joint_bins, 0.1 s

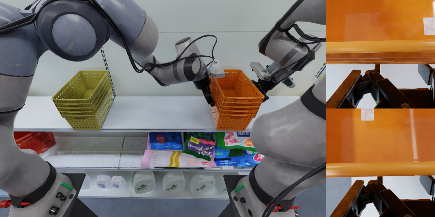R joints -12 4 -10 -143 33 130 45, 412 -453 109, -1 45 -89, 100 -3 -3, 62. L joints -52 39 -4 -95 -34 154 -116, 416 -282 114, -1 -49 -87, -100 1 1, 62. Camera -205 -51 628, 74 2 -67, 2 -100 -2

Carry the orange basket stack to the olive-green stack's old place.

128 129 128 127 128 132 128 178 127 129 128 129 128 128 128 178
